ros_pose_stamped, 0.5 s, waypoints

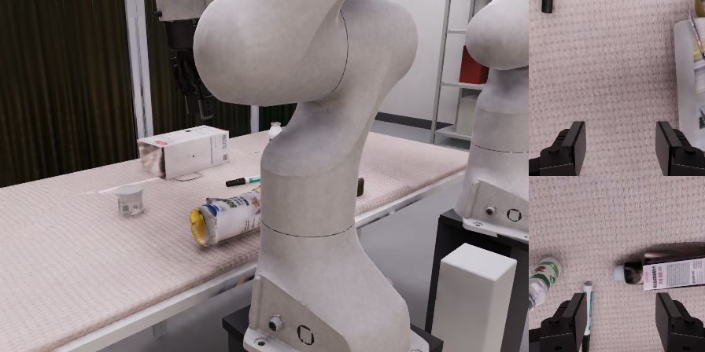R 371 -213 262, 3 16 -99, -100 9 -1, 42. L 379 153 211, -1 -11 -99, -100 9 1, 43. Camera -364 622 376, 72 -61 -32, -64 -76 0
right_pose: {position: {x: 0.3706, y: -0.2134, z: 0.2623}, orientation: {x: -0.674, y: 0.734, z: 0.050, w: 0.064}}
right_gripper: {position: 0.0423}
left_pose: {position: {x: 0.3790, y: 0.1525, z: 0.2106}, orientation: {x: 0.675, y: -0.735, z: 0.036, w: 0.043}}
left_gripper: {position: 0.0426}

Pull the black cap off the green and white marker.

right_pose: {position: {x: 0.4314, y: -0.1536, z: 0.1731}, orientation: {x: -0.631, y: 0.750, z: 0.128, w: 0.149}}
right_gripper: {position: 0.0426}
left_pose: {position: {x: 0.4506, y: 0.0268, z: 0.0649}, orientation: {x: 0.638, y: -0.760, z: 0.082, w: 0.097}}
left_gripper: {position: 0.0427}
